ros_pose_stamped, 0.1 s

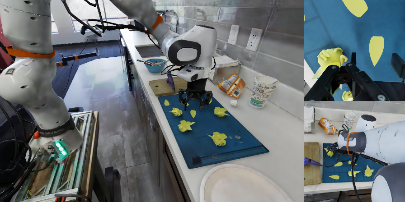R 580 -34 33, -3 -1 -100, 91 -42 -2, 61. Camera 289 -535 451, 17 82 -55, 97 -22 -4
pose: {position: {x: 0.5801, y: -0.0344, z: 0.0334}, orientation: {x: -0.841, y: -0.540, z: 0.013, w: 0.005}}
gripper: {position: 0.0606}

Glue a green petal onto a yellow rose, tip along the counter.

pose: {position: {x: 0.5895, y: -0.0316, z: 0.0226}, orientation: {x: -0.842, y: -0.540, z: 0.002, w: 0.003}}
gripper: {position: 0.0604}
